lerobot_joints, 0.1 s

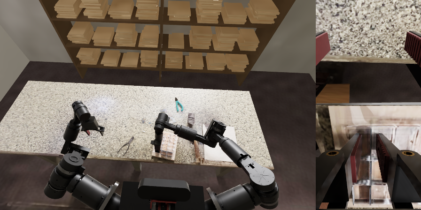R joints -26 94 45 -70 48 102 -5, 323 31 33, -1 0 -100, 99 -16 -1, 18. L joints 51 71 -96 -112 -48 143 -50, 366 480 151, -3 2 -100, 4 -100 -2, 86. Camera -91 16 1249, 56 3 -83, 6 -100 0
{"right_j1.pos": -26.3, "right_j2.pos": 94.2, "right_j3.pos": 45.4, "right_j4.pos": -70.1, "right_j5.pos": 48.5, "right_j6.pos": 102.2, "right_j7.pos": -4.9, "right_grip.pos": 22, "left_j1.pos": 51.2, "left_j2.pos": 70.7, "left_j3.pos": -96.0, "left_j4.pos": -112.1, "left_j5.pos": -48.3, "left_j6.pos": 143.2, "left_j7.pos": -50.0, "left_grip.pos": 100}

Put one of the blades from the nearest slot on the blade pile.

{"right_j1.pos": -26.3, "right_j2.pos": 94.2, "right_j3.pos": 45.4, "right_j4.pos": -70.1, "right_j5.pos": 48.5, "right_j6.pos": 102.2, "right_j7.pos": -4.9, "right_grip.pos": 21, "left_j1.pos": 51.2, "left_j2.pos": 70.7, "left_j3.pos": -96.0, "left_j4.pos": -112.1, "left_j5.pos": -48.3, "left_j6.pos": 143.2, "left_j7.pos": -50.0, "left_grip.pos": 100}
